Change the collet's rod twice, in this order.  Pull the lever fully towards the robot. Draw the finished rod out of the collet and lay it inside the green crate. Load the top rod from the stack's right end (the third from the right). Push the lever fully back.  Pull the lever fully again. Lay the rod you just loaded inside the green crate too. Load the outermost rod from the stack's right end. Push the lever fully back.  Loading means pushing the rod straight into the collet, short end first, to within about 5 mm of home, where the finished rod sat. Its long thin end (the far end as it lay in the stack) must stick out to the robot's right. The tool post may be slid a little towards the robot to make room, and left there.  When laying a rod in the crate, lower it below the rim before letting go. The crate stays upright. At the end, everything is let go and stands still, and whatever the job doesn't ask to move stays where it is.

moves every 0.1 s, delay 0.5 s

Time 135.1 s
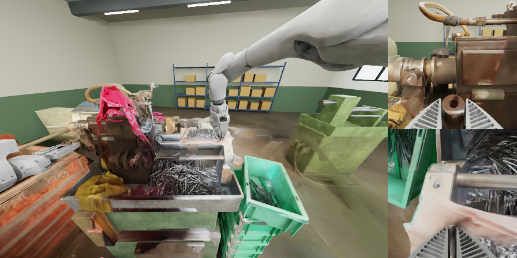C527 R544586394524594525403524501008e574489312 L364571359501515599600502498029e398562194 E500527

R493485497500516511493e509485487
R490484497501515512493
R491486497501515512493
R491486497500516512493
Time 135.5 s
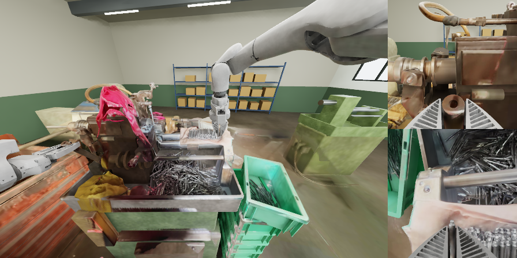C527 R538580392513597521402509519008e577486309 L364571359501515599600502498029e398562194 E500527

R491486497500516512493
R492486496500516512493
R492486496500516512494
R492486496500516512493
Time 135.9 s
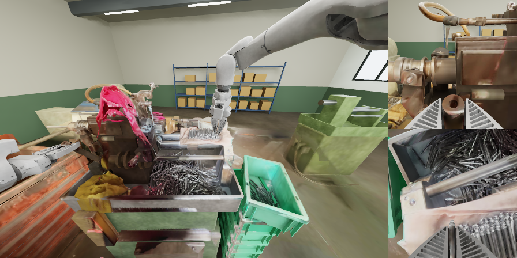C527 R534575389501598519408493539008e581481304 L364571359501515599600502498029e398562194 E500527

R492486496501516512493
R492486496501516512493
R491485496500516512493
R492486496500515511493
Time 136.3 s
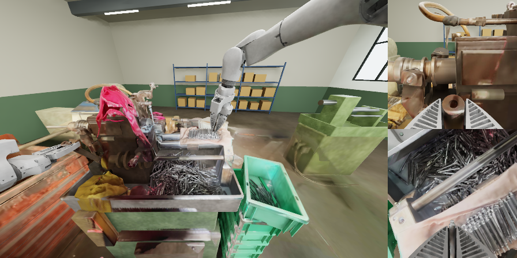C527 R529570387487597519422478558008e587477299 L364571359501515599600502498029e398562194 E500527

R492487496500515511493
R492486496500516512493
R492486496500516512493
R493487495500516512493
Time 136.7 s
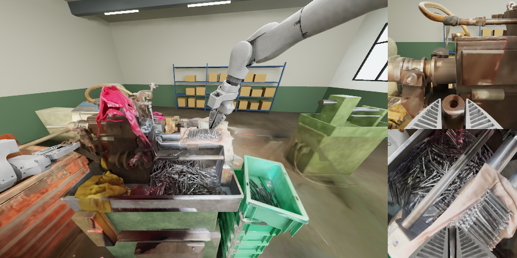C527 R524565385475594523441466573008e592473292 L364571359501515599600502498029e398562194 E500527

R493487495500515512493
R493487495499515511493
R492487495499516511493
R492487495500516511494
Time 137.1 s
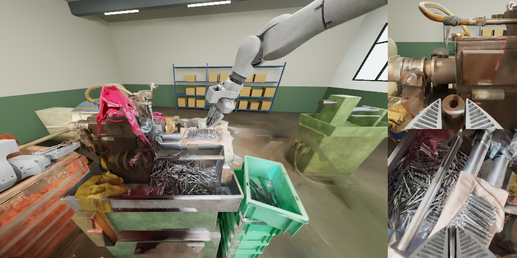C527 R519560384465589529465458584008e596471286 L364571359502515599600502498029e398562194 E500527

R490486494500515512494
R489486494500514512494
R489486494500514511494
R490486493500514511494
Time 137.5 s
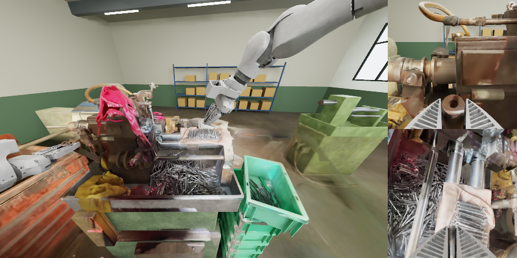C527 R516555382457583537492456589008e600469279 L364571359502515599600502498029e398562194 E500527

R490486493500515511494
R494492495500509507494
R498497497
hold
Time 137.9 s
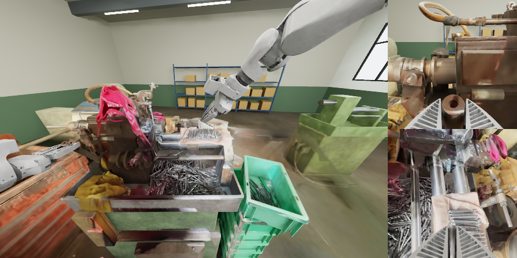C527 R512550380453575547519457588008e603468274 L364571359502515599600502498029e398562194 E500527

hold
hold
L501501499500500499516
L501501499500500499516
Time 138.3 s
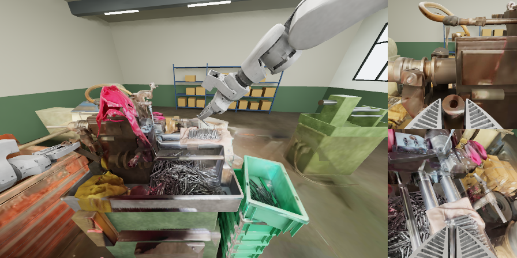C527 R509547379452570553534459585008e605467271 L364571359502515599600502498029e398562194 E500527

L501501499500500499515
hold
hold
hold
hold
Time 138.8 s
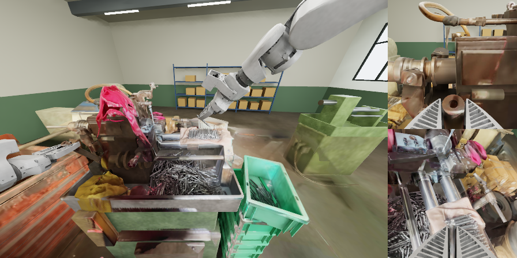C527 R509547379452570553534459585008e605467271 L364571358501515599600502498041e398563194 E500527

hold
hold
L500490485
L500479470
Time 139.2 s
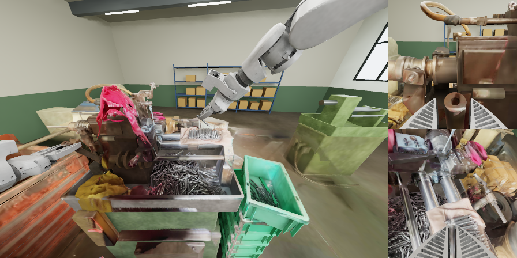C527 R509547379452570553534459585008e605467271 L364571358501515599600501499043e398562193 E500527

L499477462
L500480462
L500479462
L500479462
L499489477
L499499491
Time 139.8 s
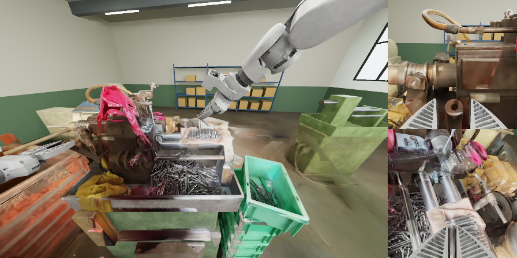C527 R509547379452570553534459585008e605467271 L364563349502514599600501498043e402560188 E500527

hold
hold
hold
L502505500e500499499
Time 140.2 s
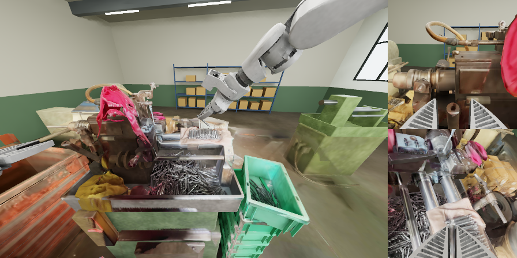C527 R509547379452570553534459585008e605467271 L364555336501514599600501498043e408556180 E500527

L509519501498502500500e501499499
L518539501495504499500e502499498
L530556499494507498500e504498496
L543568495493509497500e507498494
L555575489493510496500e509498493
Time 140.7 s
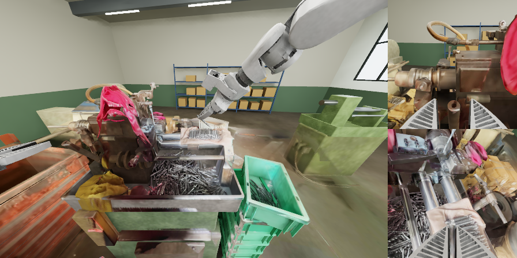C527 R509547379452570553534459585008e605467271 L364556336502515599600500498043e410555179 E500527

L568576483493512495500e512498491
L579573476494514495500e514498491
L587564470495514494500e516497490
L593552465497514493500e518496489
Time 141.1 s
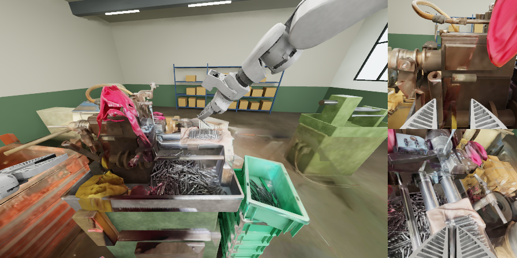C527 R509547379452570553534459585008e605467271 L377578336512522597599496489043e411555178 E500527

L594539463498514492500e519496489
L589526464499512492500e519496490
L580515467501510493500e518495491
L567506472502509494500e515496492
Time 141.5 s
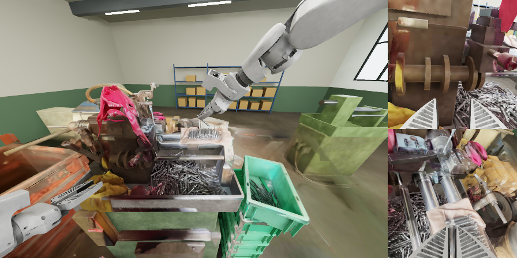C527 R509547379452570553534459585008e605467271 L409608327532529590595486470043e416555175 E500527

L549501479501507496500e512496494
L529499487501504498500e508497496
L512499494e503498498
L503500498
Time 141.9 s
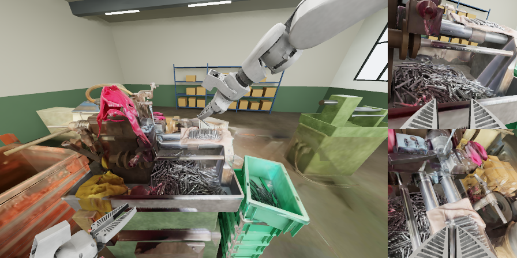C527 R509547379452570553534459585008e605467271 L447620313551525582585475454043e423554171 E500527

hold
hold
hold
hold
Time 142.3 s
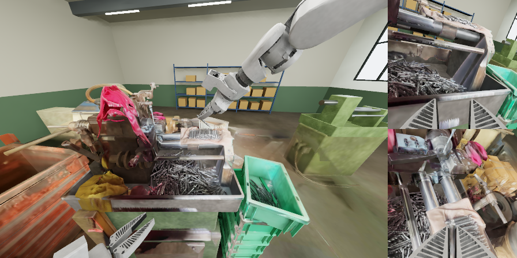C527 R509547379452570553534459585008e605467271 L460620307558521579581472448043e426553169 E500527

hold
L501499505501499499500e500504501
L506493521504497496500e500516505
L512484542508494493500e500533512
L519472560512492489500e502548520
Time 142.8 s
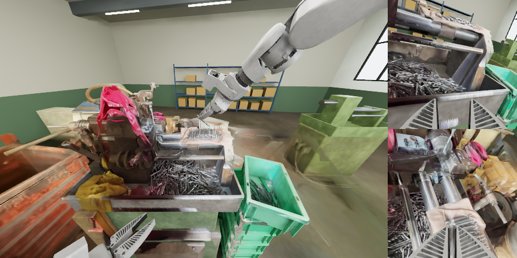C527 R509547379452570553534459585008e605467271 L461620307558521579581472448043e426554170 E500527

L525460571515490486500e503558529
L530449577516490483500e504564540
L535440577515492481500e505566550
L540433573514494481500e506563558
L545428564513497481500e507557564
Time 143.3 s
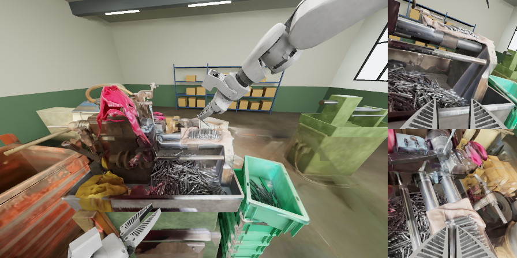C527 R509547379452570553534459585008e605467271 L466615320553509584582469452043e427565175 E500527

L549428553511499482500e507549567
L549432542509501484500e507539567
L546439530507502488500e507529562
L540449521505503491500e506521553
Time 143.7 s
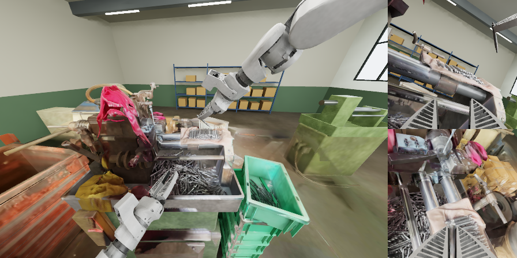C527 R509547379452570553534459585008e605467271 L482594349541481589577456455043e430588192 E500527

L531462513504503493500e505513541
L519477507503502496500e503507526
L507490504e501503512
L500497502
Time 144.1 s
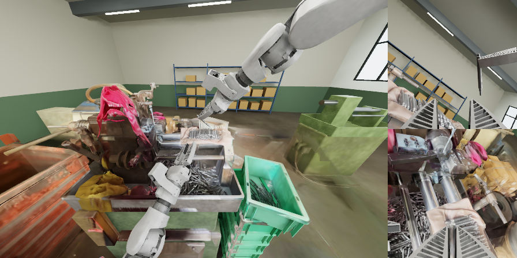C527 R509547379452570553534459585008e605467271 L503569365535462586565444449043e433604214 E500527

hold
hold
hold
hold
